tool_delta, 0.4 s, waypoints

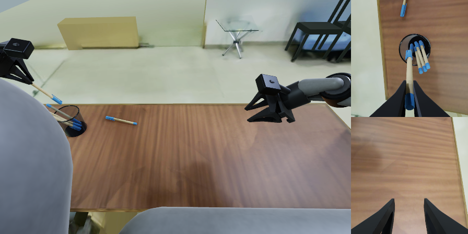R 213 346 351, -64 74 20, 1 -26 97, 35. L -424 283 424, 25 94 24, -2 26 -97, 8. Base. Camera 538, 0 72 70, 100 0 0

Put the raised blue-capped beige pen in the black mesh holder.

R500500500500500500501 L490516577499500500492 B500500500
